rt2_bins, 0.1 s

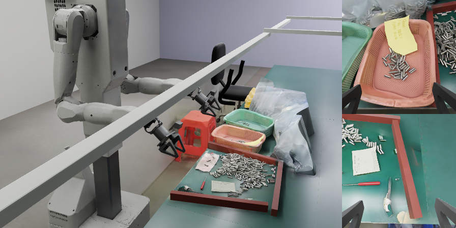R 597 -286 195, 78 -8 -62, 2 -99 15, 89. L 607 280 203, 81 6 -59, -3 -99 -14, 89. Base. Camera 1093 -1549 873, -37 86 -34, 92 39 0

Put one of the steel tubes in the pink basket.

0 128 128 128 128 128 128 2 128 128 128 128 128 128 3 132 127 128
